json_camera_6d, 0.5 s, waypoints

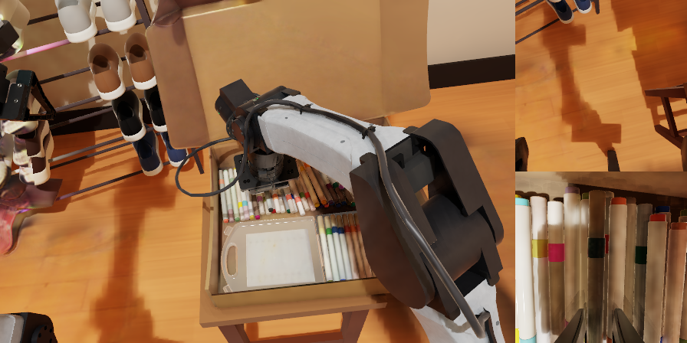R 18 25 694, 4 39 92, 98 -22 5, 19. L -349 -88 525, 17 19 97, 98 6 -18, 98. Camera 589, -11 -63 -77
{"right": {"position": [0.018, 0.025, 0.694], "rotation": [-0.217, -0.896, 0.388, 0.975, -0.216, 0.046], "gripper": 0.019}, "left": {"position": [-0.349, -0.088, 0.525], "rotation": [0.095, -0.980, 0.175, 0.981, 0.062, -0.182], "gripper": 0.098}}

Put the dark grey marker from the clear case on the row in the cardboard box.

{"right": {"position": [0.030, 0.013, 0.660], "rotation": [-0.223, -0.897, 0.382, 0.973, -0.227, 0.036], "gripper": 0.018}, "left": {"position": [-0.349, -0.089, 0.525], "rotation": [0.095, -0.980, 0.174, 0.981, 0.062, -0.182], "gripper": 0.098}}
